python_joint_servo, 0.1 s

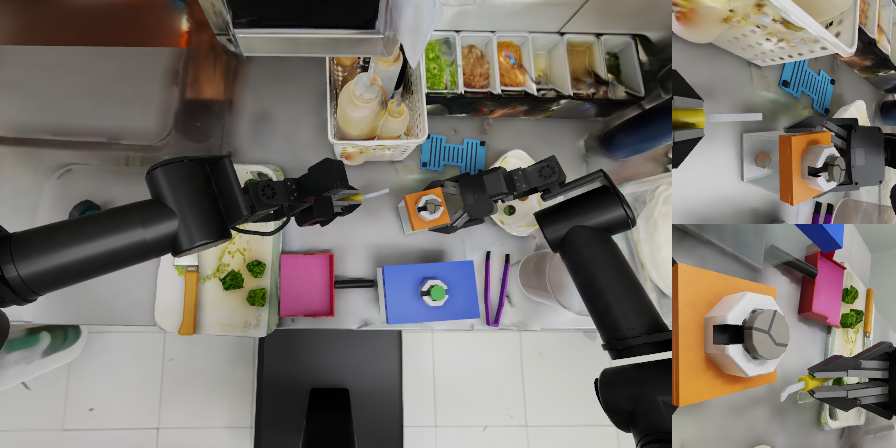R joints -30 -41 42 -62 -16 -19 82, 412 -202 48, -19 80 -57, 97 23 0, 64. L joints -69 38 -100 -100 61 21 -9, 428 -41 83, 18 -74 -65, -97 -24 1, 16. Camera 293 -6 707, 14 -1 -99, 0 -100 1
right.servo_j([-0.521, -0.723, 0.739, -1.088, -0.276, -0.329, 1.433])
right.gripper.move(0.064)
left.servo_j([-1.204, 0.659, -1.741, -1.742, 1.062, 0.369, -0.150])
left.gripper.move(0.016)

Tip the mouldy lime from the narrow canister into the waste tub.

right.gripper.move(0.054)
left.servo_j([-1.200, 0.644, -1.738, -1.689, 1.047, 0.340, -0.179])
left.gripper.move(0.000)
